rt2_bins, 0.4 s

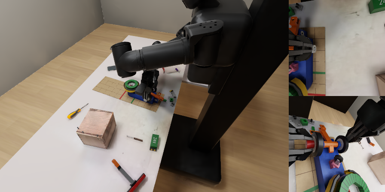R 246 -72 78, -28 74 -61, 86 -10 -50, 23. L 257 77 109, 4 0 -100, 99 -12 4, 9. Camera 57 743 851, 21 -65 -73, -95 -31 0

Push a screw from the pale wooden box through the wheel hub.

0 128 128 128 128 128 128 255 127 128 157 128 128 128 159
